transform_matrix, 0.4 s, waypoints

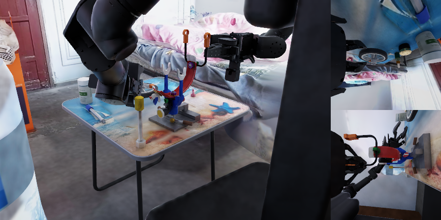R 294 -109 237, 1 100 2, -100 1 0, 5. L 524 28 73, 57 -70 -43, 20 -39 90, 44. Camera -349 657 461, 69 -61 -40, -66 -75 0
right matrix: -0.003 -1.000 0.007 0.294 0.018 0.007 1.000 -0.109 -1.000 0.003 0.018 0.237; gripper: 0.005
left matrix: 0.794 0.199 0.574 0.524 0.602 -0.388 -0.698 0.028 0.084 0.900 -0.428 0.073; gripper: 0.044

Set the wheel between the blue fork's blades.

right matrix: -0.003 -1.000 0.007 0.294 0.017 0.007 1.000 -0.109 -1.000 0.003 0.017 0.237; gripper: 0.000
left matrix: 0.772 0.278 0.571 0.530 0.635 -0.368 -0.679 0.032 0.021 0.887 -0.461 0.057
